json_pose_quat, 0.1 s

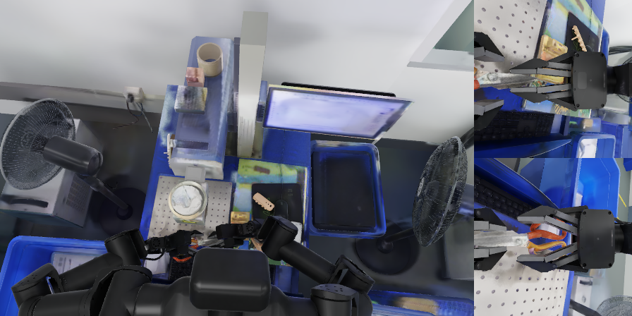R 216 80 64, -20 74 -64, 96 27 0, 21. L 204 125 70, 19 -72 -67, -97 -26 0, 50. Camera 50 -12 1362, 36 2 -93, 9 -100 1
{"right": {"position": [0.216, 0.080, 0.064], "rotation": [0.336, -0.549, -0.721, -0.256], "gripper": 0.021}, "left": {"position": [0.204, 0.125, 0.070], "rotation": [0.249, 0.723, -0.557, 0.324], "gripper": 0.050}}

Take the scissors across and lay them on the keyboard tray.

{"right": {"rotation": [0.335, -0.549, -0.721, -0.257], "gripper": 0.000}, "left": {"position": [0.202, 0.132, 0.086], "rotation": [0.250, 0.724, -0.556, 0.324]}}
